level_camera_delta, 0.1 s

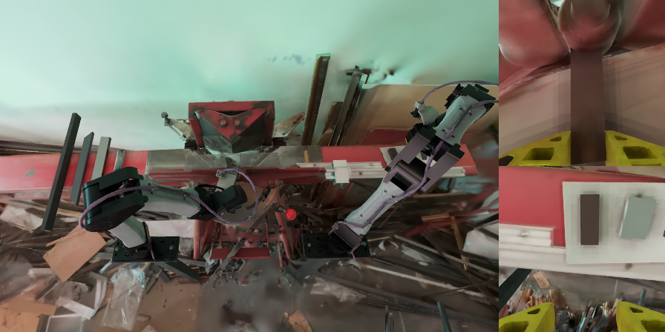R 533 760 482, -3 99 16, 99 1 13, 36. L -94 903 367, 15 79 60, 97 0 -25, 19. Camera 919, -2 88 47, 100 2 0

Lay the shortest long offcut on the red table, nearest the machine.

R500500500500500500501 L486495458499499501481
